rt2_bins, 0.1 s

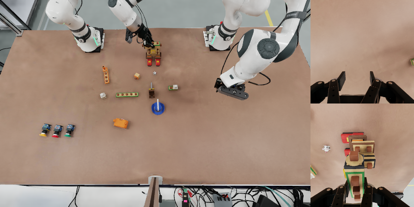R 130 -7 165, 0 52 -86, -100 1 1, 32. L 503 388 203, 0 0 -100, -37 -93 0, 57. Camera 826 28 928, -33 -2 -94, 0 100 -2

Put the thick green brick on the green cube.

0 128 127 131 125 128 128 255 128 128 128 128 128 128 92
